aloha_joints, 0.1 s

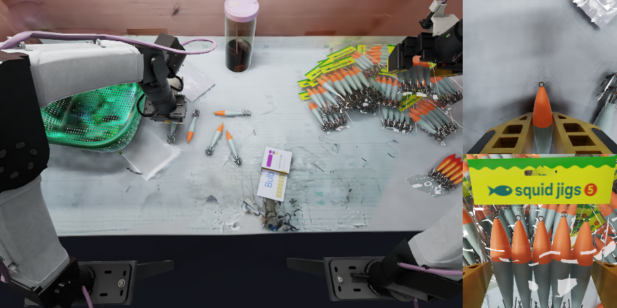R joints -18 122 112 -66 -2 -10, 450 -450 142, 25 -4 -97, -13 -99 1, 89. L joints -22 124 88 -48 -2 -19, 398 155 19, 12 0 -99, -5 -100 -1, 16. Camera 53 0 550, 41 -1 -91, -2 -100 0
[-0.388, 2.165, 1.537, -0.832, -0.043, -0.331, 0.17, -0.316, 2.131, 1.958, -1.145, -0.039, -0.179, 0.94]

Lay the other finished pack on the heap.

[-0.386, 2.176, 1.532, -0.800, -0.054, -0.328, 0.31, -0.335, 2.295, 2.158, -1.212, -0.025, -0.095, 0.52]
